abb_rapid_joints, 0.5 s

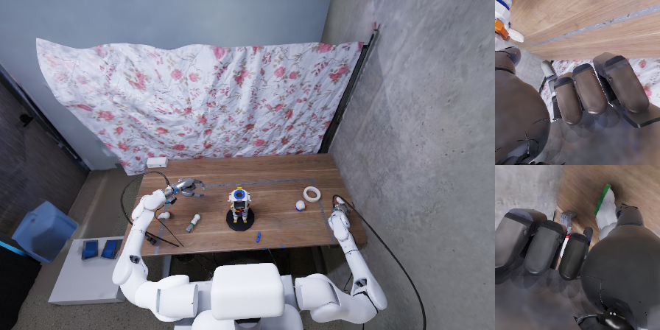R joints -74 -55 9 -100 -72 -4 46, 465 -609 50, -14 -54 -83, -91 40 -11, 43, tips -49 -129 238, -48 -183 242, -20 -140 138, -1 -142 133, 16 -149 128. L joints 34 57 19 -79 -10 -30 -37, 572 220 247, -16 -66 -73, 99 -12 -10, 29, tips -85 142 213, -84 184 218, -43 152 124, -25 150 119, -8 162 111. Camera -118 13 1284, 65 -4 -76, -6 -100 1
T_ROB_R: MoveAbsJ [-73.8,-55.3,8.7,-100.4,-72.2,-4.1,45.5], vmax, fine, tool0;
T_ROB_R: g_MoveTo 43.3;
T_ROB_R: Set_thumb [-48.5,-128.7,237.7];
T_ROB_R: Set_index [-48.2,-182.5,242.0];
T_ROB_R: Set_middle [-19.6,-140.0,138.0];
T_ROB_R: Set_ring [-0.9,-141.8,133.2];
T_ROB_R: Set_little [16.1,-149.3,128.0];
T_ROB_L: MoveAbsJ [34.1,56.5,19.5,-78.8,-9.9,-29.9,-37.2], vmax, fine, tool0;
T_ROB_L: g_MoveTo 29.1;
T_ROB_L: Set_thumb [-84.9,142.5,212.6];
T_ROB_L: Set_index [-84.1,184.3,217.6];
T_ROB_L: Set_middle [-42.8,152.4,124.0];
T_ROB_L: Set_ring [-25.0,150.0,118.6];
T_ROB_L: Set_little [-8.5,161.7,111.4];

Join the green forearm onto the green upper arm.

T_ROB_R: MoveAbsJ [-73.2,-54.6,7.4,-97.9,-72.8,-4.2,43.3], vmax, fine, tool0;
T_ROB_R: g_MoveTo 44.8;
T_ROB_R: Set_thumb [-48.2,-129.5,237.6];
T_ROB_R: Set_index [-48.2,-182.4,242.0];
T_ROB_L: g_MoveTo 31.3;
T_ROB_L: Set_thumb [-84.7,143.0,212.5];
T_ROB_L: Set_middle [-42.8,152.4,124.1];
